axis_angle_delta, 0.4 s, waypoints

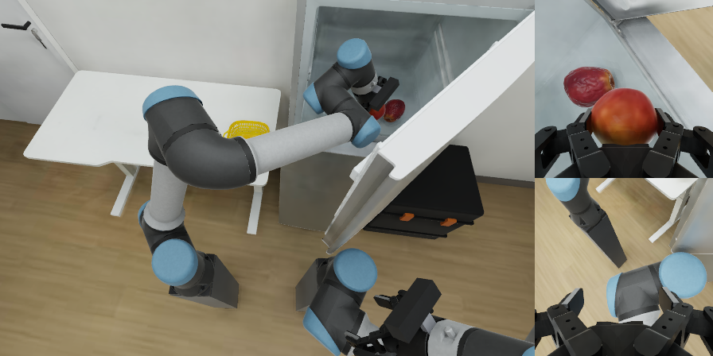R -125 -197 541, 23 40 -89, 69 -71 -14, 85. L 498 -341 421, 16 -49 -86, -67 58 -46, 65. Camera -140 -18 1116, 47 2 -88, 4 -100 -1

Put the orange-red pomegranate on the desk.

right position: 0.0 0.0 0.0
left position: -4.7 13.6 2.5; rotation: -0.05 0.57 0.82 15.0; gripper: 2.5
